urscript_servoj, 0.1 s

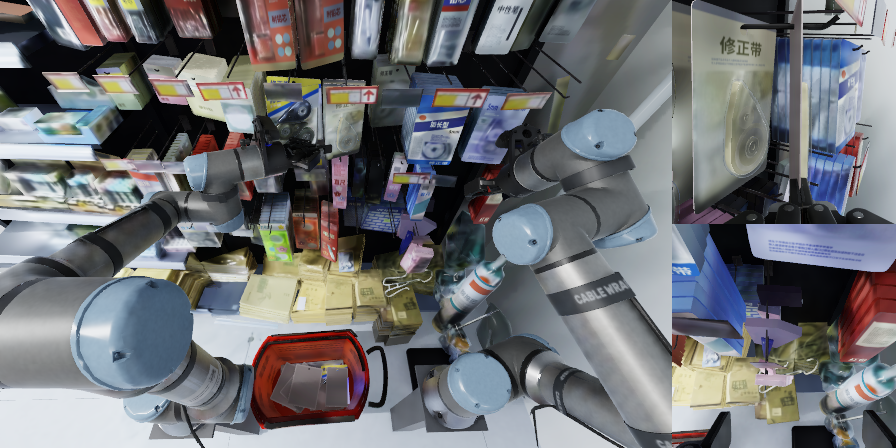R joints -72 -53 -112 -78 82 17, 371 -418 1164, 47 0 -88, -1 -100 -1, 88. L joints -91 -90 -117 14 26 8, 479 -25 1230, 40 -91 -10, -91 -41 7, 3. Camera -115 -31 1662, 63 -2 -78, -2 -100 1
servoj([-1.2557, -0.9302, -1.9482, -1.3668, 1.4285, 0.2895]) # right
rq_move(0) # right
servoj([-1.5895, -1.5740, -2.0401, 0.2384, 0.4484, 0.1324]) # left
rq_move(247) # left

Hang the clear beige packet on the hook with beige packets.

servoj([-1.6074, -1.6475, -2.0355, 0.4768, 0.5065, 0.0845]) # left
rq_move(255) # left
